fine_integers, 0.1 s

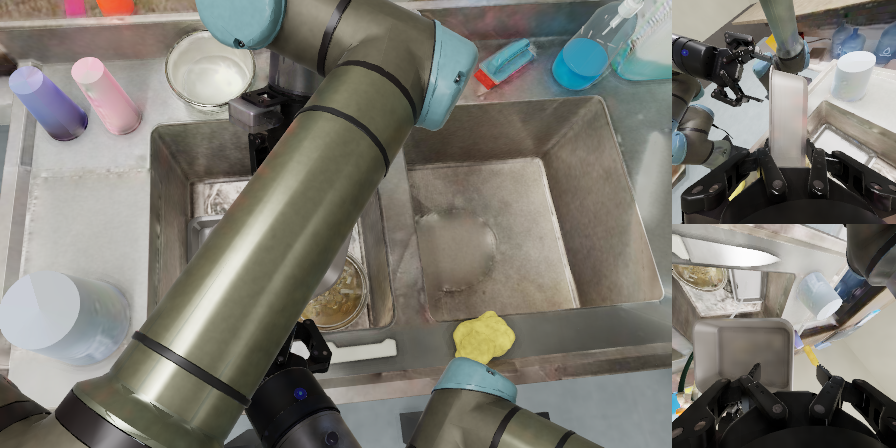R 245 148 610, 76 45 -48, -25 87 42, 88. L 374 80 584, -62 19 -76, 65 67 -36, 56. Camera 163 59 1175, 31 -7 -95, -10 -99 4
24548,14824,60958,-370,21289,6307,8760,37424,7967,58397,-10484,-22083,1345,5612

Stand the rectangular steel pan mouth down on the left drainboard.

24054,14594,61979,-356,21253,6342,8760,37424,7967,58987,-10488,-22089,1344,1596
